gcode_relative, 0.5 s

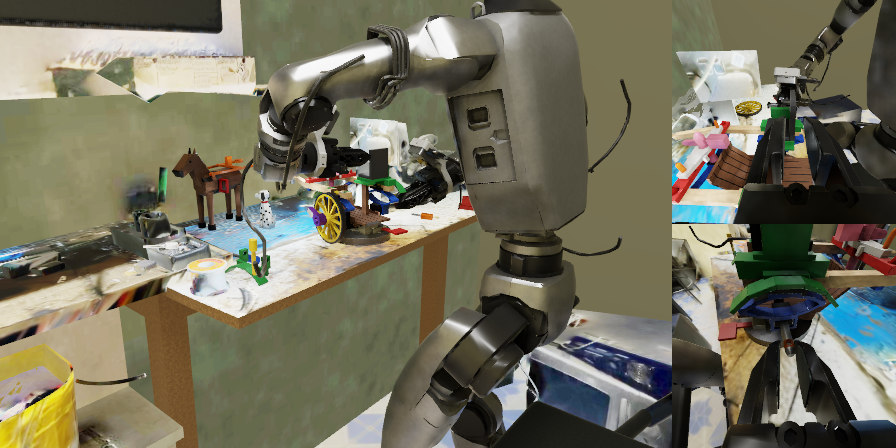R 203 -51 47, 34 86 -37, 93 -37 0, 13. L 211 48 147, -22 -97 -8, -98 22 2, 17. Camera -363 749 302, 64 -71 -29, -74 -67 0

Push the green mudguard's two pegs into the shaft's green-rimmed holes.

T1 G91 G1 X0.0 Y0.0 Z0.0 A0.0 B0.0 C0.0 S12.7
T2 G91 G1 X-0.2 Y3.1 Z1.8 A0.0 B0.0 C0.0 S17.5
